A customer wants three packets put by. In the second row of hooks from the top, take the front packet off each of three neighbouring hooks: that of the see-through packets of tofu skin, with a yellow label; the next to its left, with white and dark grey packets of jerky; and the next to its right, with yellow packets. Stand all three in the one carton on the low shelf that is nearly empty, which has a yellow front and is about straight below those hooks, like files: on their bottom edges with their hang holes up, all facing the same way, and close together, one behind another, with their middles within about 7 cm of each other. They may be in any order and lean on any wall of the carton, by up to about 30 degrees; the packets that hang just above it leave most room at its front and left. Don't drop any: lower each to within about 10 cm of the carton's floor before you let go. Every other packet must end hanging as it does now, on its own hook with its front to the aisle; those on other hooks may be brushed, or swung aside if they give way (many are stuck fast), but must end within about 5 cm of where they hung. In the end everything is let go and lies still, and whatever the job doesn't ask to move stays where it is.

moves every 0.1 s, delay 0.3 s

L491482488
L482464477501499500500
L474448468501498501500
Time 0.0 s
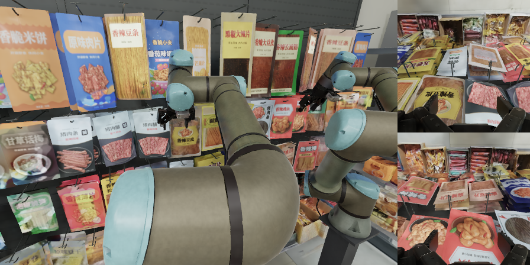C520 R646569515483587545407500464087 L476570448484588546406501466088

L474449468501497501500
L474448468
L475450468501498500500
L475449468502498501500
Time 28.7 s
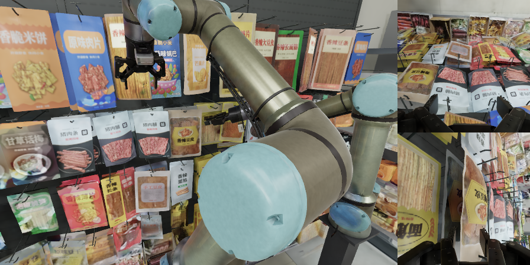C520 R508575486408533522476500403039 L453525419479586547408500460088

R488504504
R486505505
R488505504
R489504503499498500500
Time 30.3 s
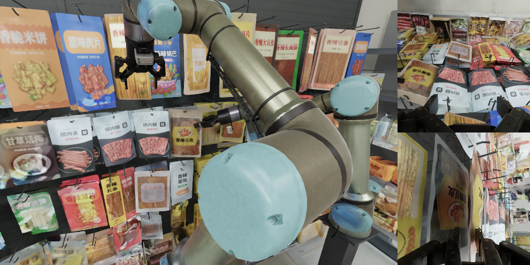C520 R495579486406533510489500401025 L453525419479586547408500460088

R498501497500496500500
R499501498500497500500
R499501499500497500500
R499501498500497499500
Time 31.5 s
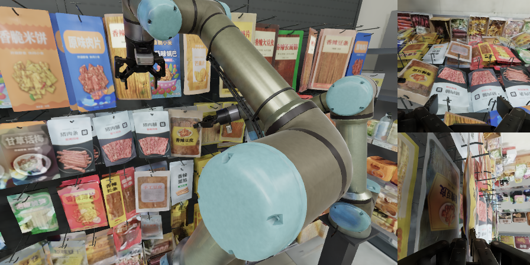C520 R494579484406533500500500400006 L453525419479586547408500460088

hold
hold
hold
hold
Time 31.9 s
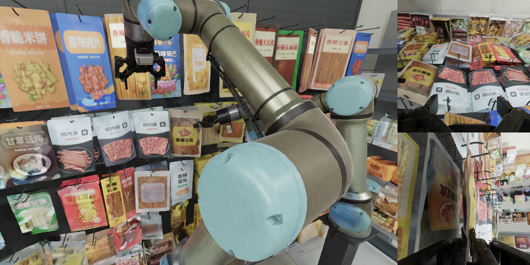C520 R494579484405533500500500400005 L453525419479586547408500460088

R501499499
R501496498
R501496498
R501496498
R500498499
R500498499
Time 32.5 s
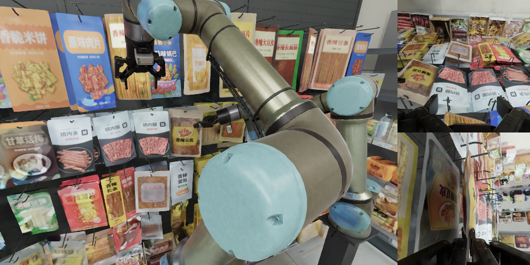C520 R495579484405533500500499400005 L453525419479586547408500460088

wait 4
R502499495
R504499491
R505497487
R505495488
R505494488
R505495489
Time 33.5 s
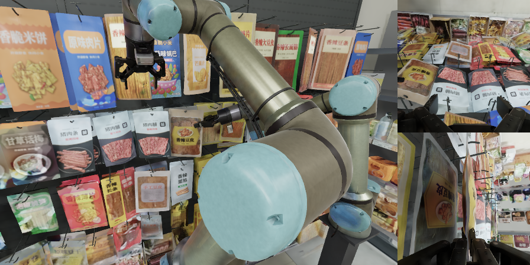C520 R496578481405532500500500400005 L453525419479586547408500460088

R505495489
R505495489
R505497489
R505499489
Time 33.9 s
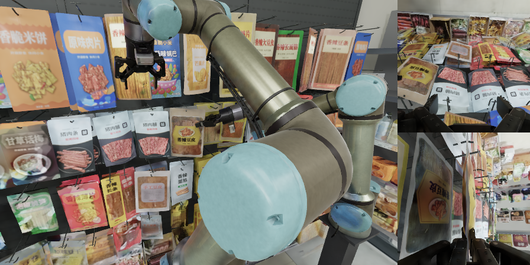C520 R497575477405532500500500400005 L453525419479586547408500460088

R505503489
R505504488
R503504492
R504502492
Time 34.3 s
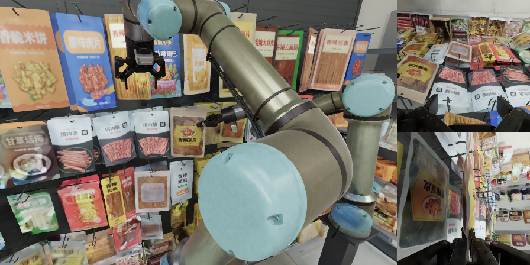C520 R499575473405532500500500400005 L453525419479586547408500460088

R504501492
R505500489
R504500490
R503500492
